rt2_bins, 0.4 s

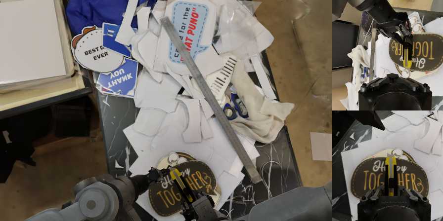R 260 -27 43, 42 27 -87, 53 -85 0, 31. L 315 32 152, 34 -55 -77, -40 65 -64, 0. Camera 197 36 1245, 26 0 -97, 2 -100 0

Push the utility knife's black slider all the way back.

0 128 127 121 127 126 128 124 128 128 128 128 128 128 255
